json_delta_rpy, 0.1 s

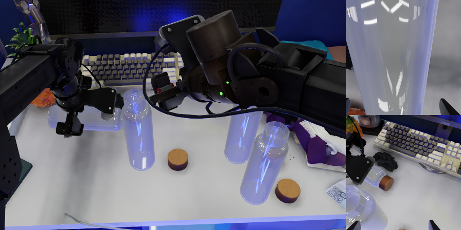R 406 -1 258, 75 34 -57, 41 -91 1, 62. L 542 235 57, 34 3 -94, -93 15 -33, 82. Camera -25 56 625, 69 -8 -72, -11 -99 0

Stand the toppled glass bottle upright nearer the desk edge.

{"right": {"grip": 0.73}, "left": {"position": {"x": 1.2, "y": 0.0, "z": -3.0}}}
